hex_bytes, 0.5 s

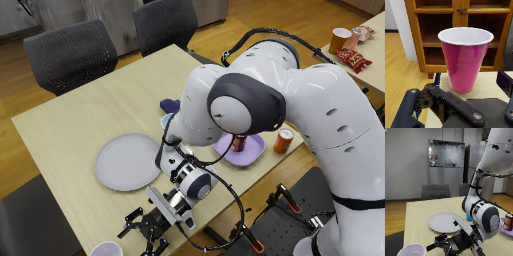R -189 836 239, -74 22 -63, -65 0 76, 87. Camera 907, 0 77 64, 100 0 0

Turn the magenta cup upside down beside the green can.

7F97FC9867FD7EB7EF000
